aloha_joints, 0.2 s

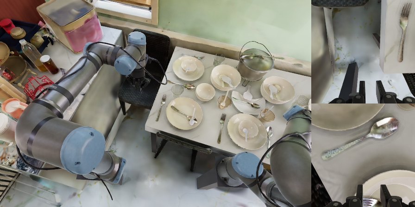R joints -136 -74 -134 -61 92 -96, 142 -710 121, 6 2 -100, 76 -65 3, 28. L joints -105 -88 -103 -89 91 1, 375 149 233, -14 4 -99, -27 -96 0, 19. Camera -177 30 1049, 49 2 -87, 5 -100 0
[-1.828, -1.530, -1.803, -1.547, 1.584, 0.010, 0.21, -2.373, -1.294, -2.342, -1.064, 1.599, -1.673, 0.32]

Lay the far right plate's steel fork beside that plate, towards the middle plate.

[-1.828, -1.530, -1.803, -1.547, 1.584, 0.010, 0.22, -2.462, -1.441, -2.224, -1.042, 1.578, -2.168, 0.32]
